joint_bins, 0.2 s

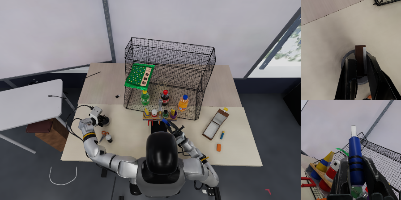R joints 3 -39 19 -23 -6 -36 -2, 242 -49 208, 60 66 44, 38 -73 57, 16. L joints -39 69 -17 47 -30 21 -63, 346 347 77, 63 -35 -69, -48 -88 0, 13. Camera -150 38 1027, 55 1 -83, 0 -100 -1

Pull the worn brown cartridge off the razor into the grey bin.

128 128 128 128 128 128 128 0 128 128 127 129 128 127 128 0
